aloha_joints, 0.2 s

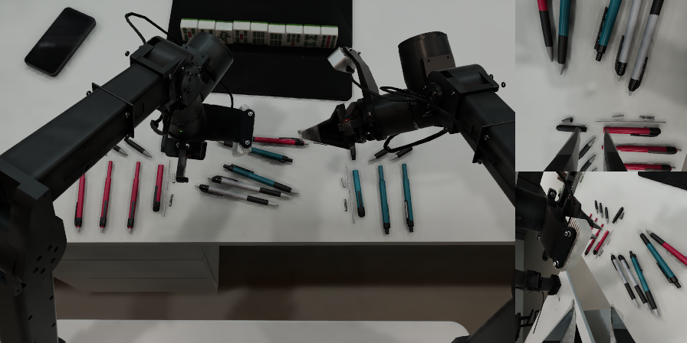R joints 13 101 76 -45 -58 -7, 334 -83 170, 0 86 -50, 49 -44 -75, 29. L joints -31 116 97 -67 -4 64, 352 107 90, 6 1 -100, -100 8 -6, 19. Camera 0 1 850, 37 0 -93, 0 -100 0
[-0.541, 2.020, 1.688, -1.170, -0.068, 1.113, 0.22, 0.218, 1.766, 1.326, -0.792, -1.006, -0.124, 0.33]

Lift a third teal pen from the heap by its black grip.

[-0.574, 2.138, 1.849, -1.230, -0.050, 1.150, 0.22, 0.112, 1.809, 1.410, -1.110, -1.070, -0.340, 0.34]
